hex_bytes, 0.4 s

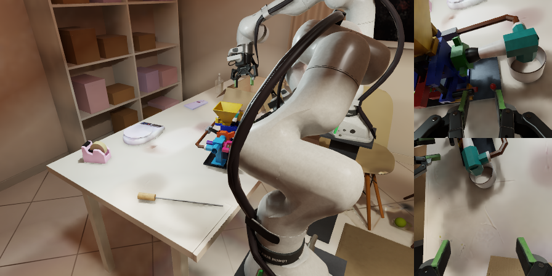R 196 437 1381, -3 85 -53, -80 29 52, 86. L 210 527 1098, -81 57 14, 36 29 89, 36. Camera 642, 0 48 88, 100 1 0

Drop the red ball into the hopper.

80080080080080080000072D8698FA85285B60C945
